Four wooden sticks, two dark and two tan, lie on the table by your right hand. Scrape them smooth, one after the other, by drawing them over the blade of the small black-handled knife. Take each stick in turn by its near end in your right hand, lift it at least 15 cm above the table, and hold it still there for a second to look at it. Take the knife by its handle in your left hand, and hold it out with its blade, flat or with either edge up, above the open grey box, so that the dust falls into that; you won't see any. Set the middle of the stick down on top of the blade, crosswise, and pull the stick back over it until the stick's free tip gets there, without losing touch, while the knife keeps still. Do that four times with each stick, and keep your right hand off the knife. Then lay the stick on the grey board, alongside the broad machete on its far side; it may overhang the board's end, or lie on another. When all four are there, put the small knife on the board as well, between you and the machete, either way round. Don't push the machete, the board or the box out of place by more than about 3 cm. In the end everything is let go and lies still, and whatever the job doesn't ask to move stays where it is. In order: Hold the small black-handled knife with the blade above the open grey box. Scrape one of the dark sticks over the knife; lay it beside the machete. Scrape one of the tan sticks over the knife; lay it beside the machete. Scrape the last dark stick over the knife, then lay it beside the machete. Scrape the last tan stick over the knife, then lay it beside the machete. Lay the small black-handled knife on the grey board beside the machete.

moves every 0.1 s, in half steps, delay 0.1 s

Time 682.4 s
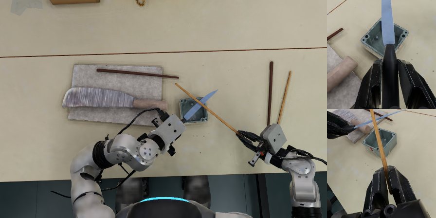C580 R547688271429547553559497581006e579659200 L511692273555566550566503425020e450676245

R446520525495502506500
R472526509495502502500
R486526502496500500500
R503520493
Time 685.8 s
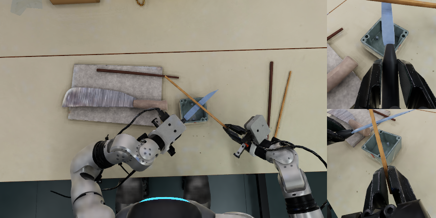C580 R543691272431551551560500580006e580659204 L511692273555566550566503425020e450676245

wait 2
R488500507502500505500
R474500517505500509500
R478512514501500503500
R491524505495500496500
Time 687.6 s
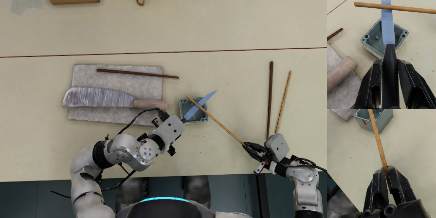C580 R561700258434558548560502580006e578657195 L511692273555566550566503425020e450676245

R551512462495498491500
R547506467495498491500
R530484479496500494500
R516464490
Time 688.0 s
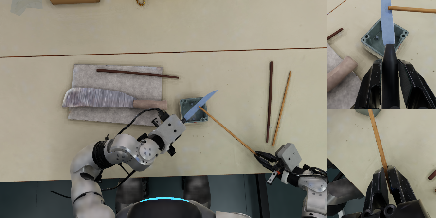C580 R568701252437562547560501580006e578656193 L511692273555566550566503425020e450676245

R469458523502500501500
R432462554505498504500
R402472575507498508500
R391480579506500512500
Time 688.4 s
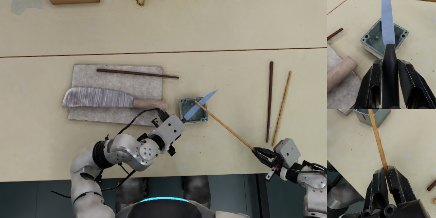C580 R559694260435559548559499581006e579653196 L511692273555566550566503425020e450676245

R395488572503502512500
R402496562501502512500
R430508540498502508500
R453516524496500505500
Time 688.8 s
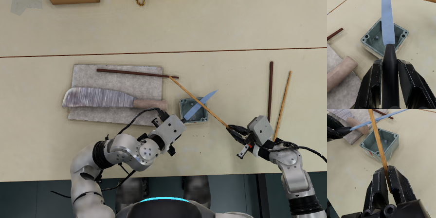C580 R542691273432552551559499580006e581656205 L511692273555566550566503425020e450676245

R479526508
R490530502496500498500
R510524494496500494500
R518510491499500493500
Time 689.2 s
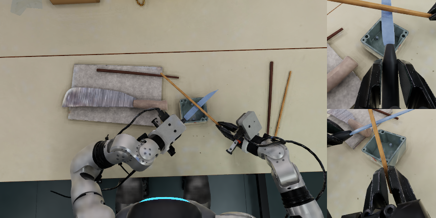C580 R538694274431552550560502580006e580658207 L511692273555566551566503425020e450676245

R532512480497500492500
R539510479499500493500
R548512474500498491500
R554512470498498490500
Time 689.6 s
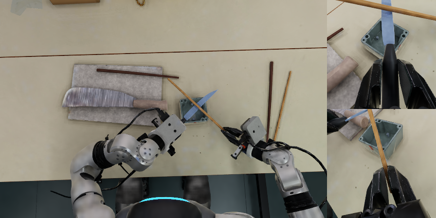C580 R546698268433556548561504579006e580656203 L511692273555566551566503425020e450676245

R559516464499498488500
R562518463499498488500
R563518461499498488500
R566518460496498489500
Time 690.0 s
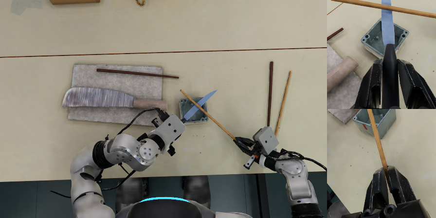C580 R555701262436560547561503580006e580655199 L511692273555566551566503425020e450676245

R564518460496498489500
R561516460496498489500
R552510465496500489500
R547506467495500491500
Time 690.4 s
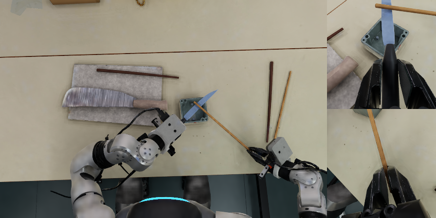C580 R565703255439565545560501580006e579653195 L511692273555566551566503425020e450676245

R529486481496500494500
R515466492
R503470499
R500480504
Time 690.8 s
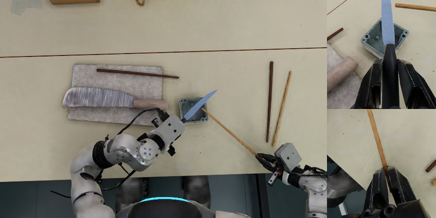C580 R568700252441567544560501580006e579651194 L511692273555566551566503425020e450676245

R501494503
hold
hold
hold
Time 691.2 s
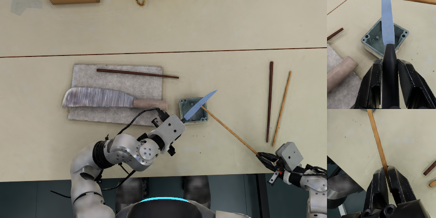C580 R568699253441567544560501580006e579650194 L511692273555566551566503425020e449676244

R495484506 L483500499501504498490
R489470515501498498500 L467500495501508498490
R474460554511492501500 L450500494504512497490
R467460588521486501500 L444496496504514497490
R464472598523484502500 L444496497504512497490
